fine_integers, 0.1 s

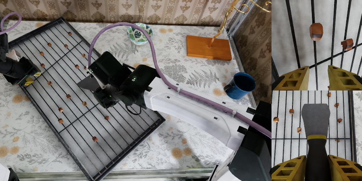R 287 40 158, 39 33 -86, 66 -75 1, 31. L 414 331 49, 29 -24 -93, 59 -72 37, 25. Camera -11 -5 727, 47 -8 -88, -3 -100 7
28733,3956,15844,-26844,-10149,-7464,3057,41434,33108,4938,26272,9660,2690,2519

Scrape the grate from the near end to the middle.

24169,1083,16226,-27215,-10017,-6808,0,39624,32529,3759,26446,9773,1565,2578
